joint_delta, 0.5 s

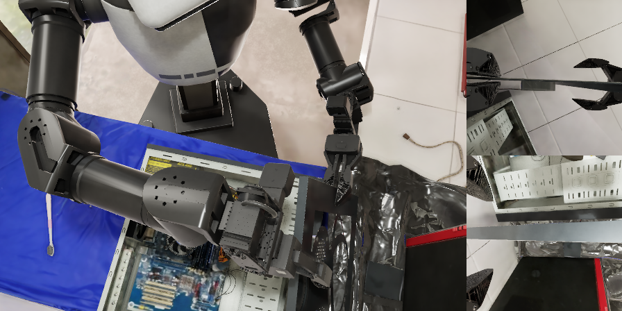R joints -93 -8 71 -68 17 -7 78, 587 122 419, 35 35 -87, 33 82 46, 92. L joints 29 16 18 -114 3 -24 -27, 430 267 279, 90 -43 12, -34 -83 -44, 5. Camera 579 4 1202, -31 5 -95, 18 98 0

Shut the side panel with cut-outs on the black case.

R506503498504506499499460 L500500500500500500500495
